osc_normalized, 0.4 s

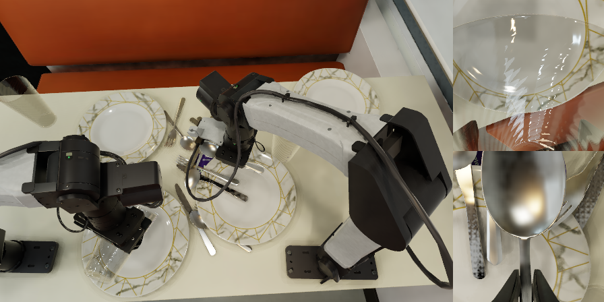R 226 -148 89, 1 8 -100, 94 -33 -1, 11. L 37 74 136, -20 8 -98, -42 -91 1, 73. Camera -47 -145 688, 44 2 -90, 2 -100 -2

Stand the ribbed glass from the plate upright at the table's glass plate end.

[0.018, 0.101, 0.027, -0.016, 0.003, -0.283, 1.00, 0.095, 0.337, 0.165, -0.114, -0.260, -0.012, -0.12]
